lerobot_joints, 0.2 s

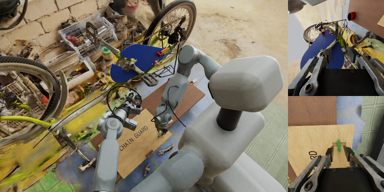R joints 27 84 -105 105 -84 46 -17, 274 6 192, 0 0 -100, -100 -1 1, 33. L joints -49 -6 90 -125 19 -19 8, 442 80 596, 47 -81 -35, 1 40 -91, 49. Camera -18 423 1436, 41 -36 -84, -67 -74 0
{"right_j1.pos": 26.6, "right_j2.pos": 84.4, "right_j3.pos": -104.5, "right_j4.pos": 104.7, "right_j5.pos": -84.4, "right_j6.pos": 46.4, "right_j7.pos": -16.5, "right_grip.pos": 33, "left_j1.pos": -49.5, "left_j2.pos": -6.2, "left_j3.pos": 89.7, "left_j4.pos": -125.4, "left_j5.pos": 19.1, "left_j6.pos": -19.4, "left_j7.pos": 8.5, "left_grip.pos": 48}

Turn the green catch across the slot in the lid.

{"right_j1.pos": 32.9, "right_j2.pos": 85.7, "right_j3.pos": -105.3, "right_j4.pos": 108.3, "right_j5.pos": -79.9, "right_j6.pos": 44.4, "right_j7.pos": -16.0, "right_grip.pos": 34, "left_j1.pos": -49.5, "left_j2.pos": -6.2, "left_j3.pos": 89.7, "left_j4.pos": -125.4, "left_j5.pos": 19.1, "left_j6.pos": -19.4, "left_j7.pos": 8.5, "left_grip.pos": 49}
